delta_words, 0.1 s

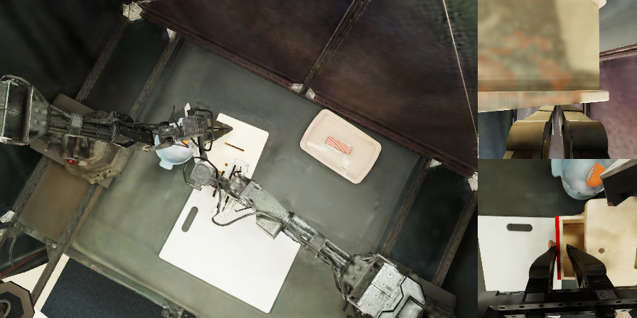R -51 898 13, -37 92 10, 39 6 92, 20. L -26 860 166, 91 37 19, -21 1 98, 0. Camera 982, 0 100 10, 100 0 0

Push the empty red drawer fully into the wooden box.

R up 3 near 2 tipaway 0 open 6 L left 7 down 11 tipleft 2
